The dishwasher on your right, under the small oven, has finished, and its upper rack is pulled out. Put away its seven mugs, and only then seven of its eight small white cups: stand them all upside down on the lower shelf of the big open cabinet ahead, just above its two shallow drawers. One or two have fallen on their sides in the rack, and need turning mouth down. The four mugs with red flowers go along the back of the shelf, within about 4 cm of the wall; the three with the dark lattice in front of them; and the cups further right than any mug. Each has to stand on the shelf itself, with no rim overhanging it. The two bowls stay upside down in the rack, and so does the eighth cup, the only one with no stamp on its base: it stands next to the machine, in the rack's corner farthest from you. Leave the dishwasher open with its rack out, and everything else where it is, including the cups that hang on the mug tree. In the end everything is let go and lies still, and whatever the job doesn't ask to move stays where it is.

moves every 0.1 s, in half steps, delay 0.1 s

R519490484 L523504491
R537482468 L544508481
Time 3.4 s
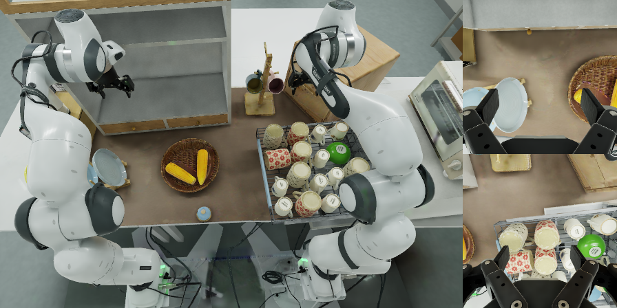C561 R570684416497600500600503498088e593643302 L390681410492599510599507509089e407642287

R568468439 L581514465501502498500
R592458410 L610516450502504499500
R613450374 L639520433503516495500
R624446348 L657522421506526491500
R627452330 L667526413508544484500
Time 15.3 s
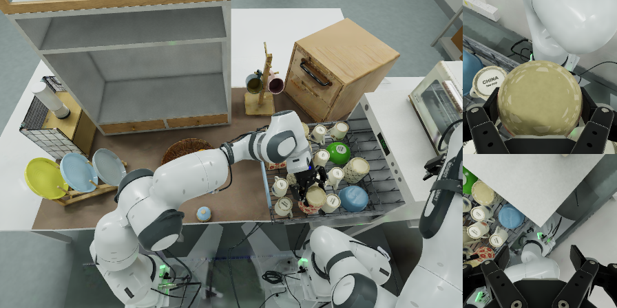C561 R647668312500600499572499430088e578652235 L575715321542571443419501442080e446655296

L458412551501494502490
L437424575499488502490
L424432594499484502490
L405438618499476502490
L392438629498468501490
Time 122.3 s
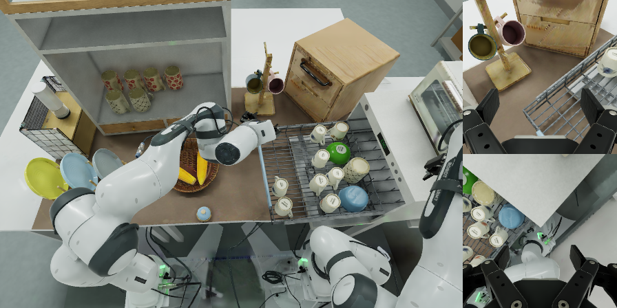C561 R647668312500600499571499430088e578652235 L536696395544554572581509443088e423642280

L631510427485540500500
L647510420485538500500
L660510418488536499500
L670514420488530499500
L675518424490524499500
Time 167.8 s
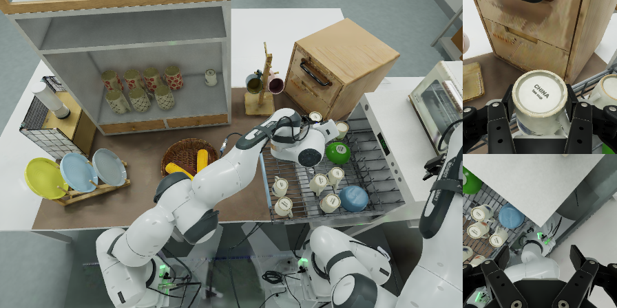C561 R647668312500600499572499430088e578652235 L585712414531548582593502463055e464674302

L284468487494500498490
L277478483492500498490
L277488483493502496490
L281496484493502494490
L284508489491500494490
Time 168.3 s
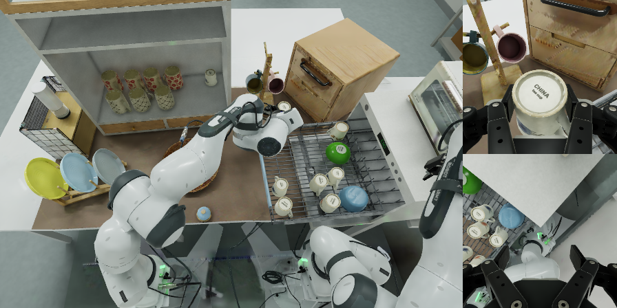C561 R647668312500600499572499430088e578652235 L550702418530548583593504464055e443653295

L289516495491498494490
L295526502493492494490
L301532510494488492490
L311542521494482492490
L318548531494476490490
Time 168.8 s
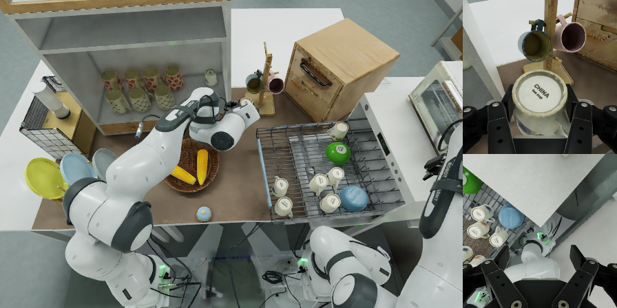C561 R647668312500600499572499430088e578652235 L511704424524549584595505470055e426645289

L327554546494474490490
L336560559496472491490
L352560577496472491490
L366562595496474491490
L388562620498474491490
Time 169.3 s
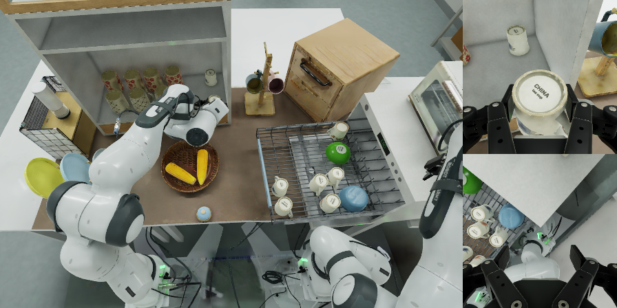C561 R647668312500600499572499430088e578652235 L477712436508550586599504489055e420644291

L407560643500474494490
L430556668500476494490
L448554685500478492490
L461548697502486494490
L469544705503492497490
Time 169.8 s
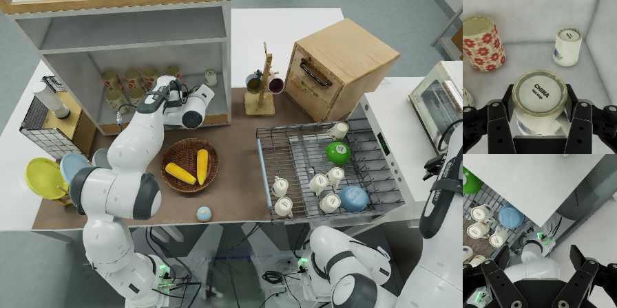C561 R647668312500600499572499430088e578652235 L457720460492552585600502509055e426652306

L477540692
L478534680
L480532650507504498490
L480530625507502498490
L483530591506502500490
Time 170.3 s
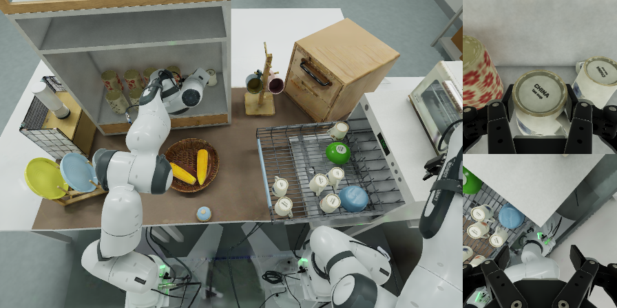C561 R647668312500600499572499430088e578652235 L451728488490553584599501511055e426670328

L487532567
L493528544
L498526531
L503516521
L502510515
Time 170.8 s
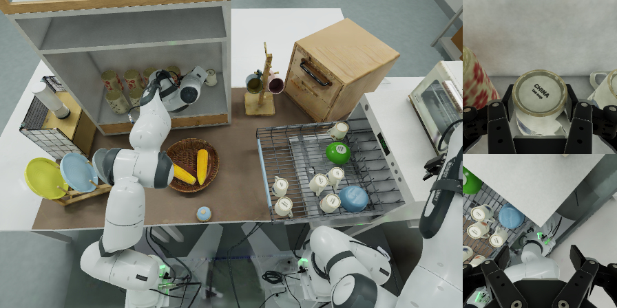C561 R647668312500600499572499430088e578652235 L448733496490552585599501511055e425679335

L501504513
L501502513
L501504513
L499504512
L499506510
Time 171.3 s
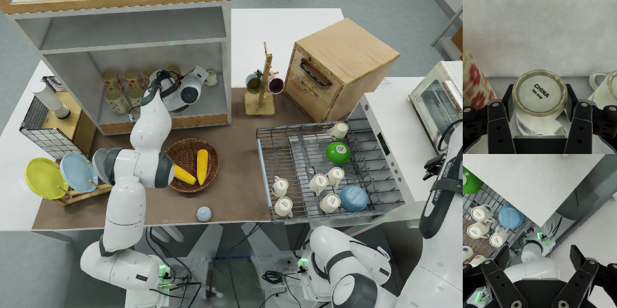C561 R647668312500600499572499430088e578652235 L448733497490552585599501511055e425681336

L500504508
L501502504
hold
hold
hold
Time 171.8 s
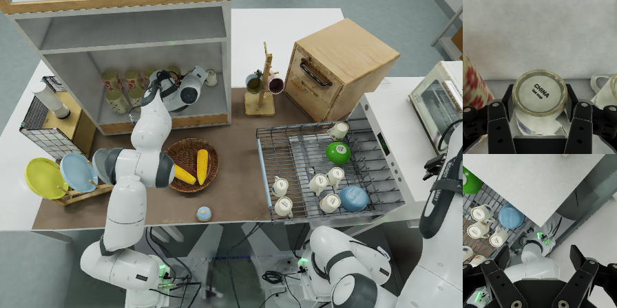C561 R647668312500600499572499430088e578652235 L448734498490550586599501510055e425682337

hold
hold
L502502499500500500516
L502500499500500500516
L502502499500500500516
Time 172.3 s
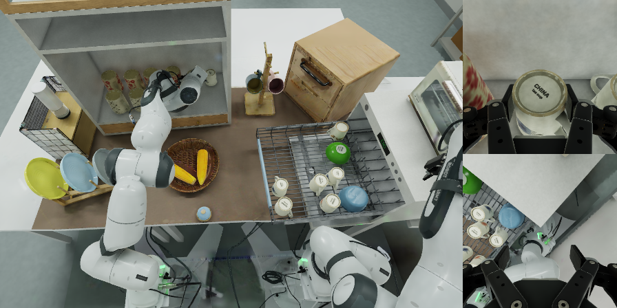C561 R647668312500600499572499430088e578652235 L448734498491550586599500511058e425682337

L501500498500500500510
hold
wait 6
L502496486
L503490474
L504486462
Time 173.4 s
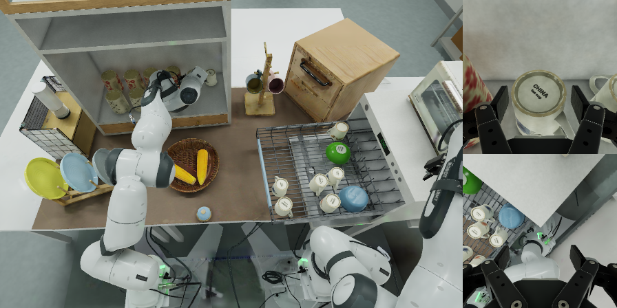C561 R647668312500600499572499430088e578652235 L448734498491550586599500510071e425682337

L502482451
L501472432
L499466417
L500456390494500500500
L502448366492502500500
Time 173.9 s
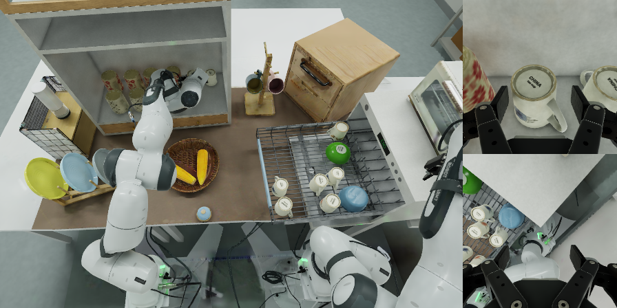C561 R647668312500600499572499430088e578652235 L450730492491548587600500510071e428675331

L514440344491506502500
L521438330489510501500
L542444321487514501500
L561452320487518503500
L585460317484524504500
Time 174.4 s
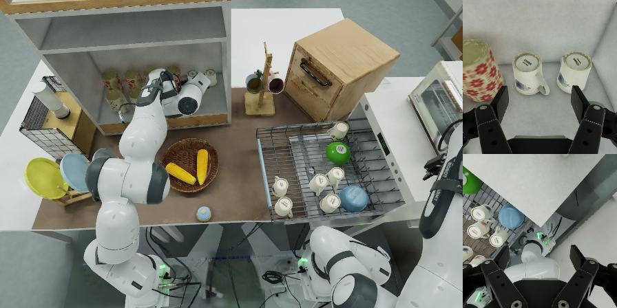C561 R647668312500600499572499430088e578652235 L456717471496550587600501504071e427658314

L605466321483530508500
L618472324483534510500
L625476330484534512500
L628482335484536514500
L630486342483536516500
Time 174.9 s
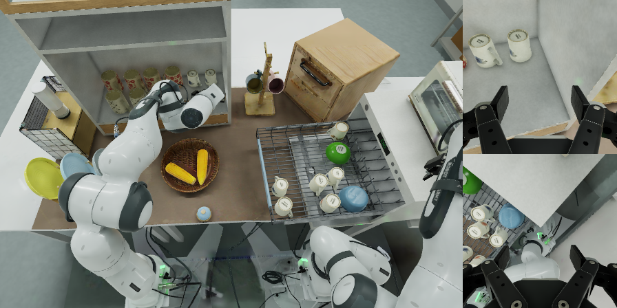C561 R647668312500600499572499430088e578652235 L480709443514555582599499483071e422646296

L631490346485536517500
L630492350485536517500
L631496352485538517500
L632500357487538517500
L634504359488538515500
